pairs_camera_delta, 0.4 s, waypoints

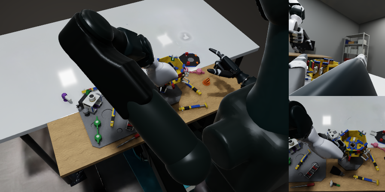R 266 -156 994, -92 -35 -18, 22 -83 51, 96, tips -20 14 210, -14 127 207, -28 67 143, -46 80 131, -69 89 130. L 53 -76 917, 3 1 100, 71 70 -3, 53, tips 4 55 219, -1 126 214, 16 73 153, 34 84 140, 58 94 142. Camera 901, 0 -63 -78

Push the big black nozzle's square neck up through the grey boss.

R: position x=+0 y=+0 z=+0 | L: position x=-30 y=+66 z=+14 rotation rx=-6.8 ry=-3.2 rz=+27.4 grip=+7 thumb thumb_x=+0 thumb_y=+0 thumb_z=+0 index index_x=+0 index_y=-1 index_z=+0
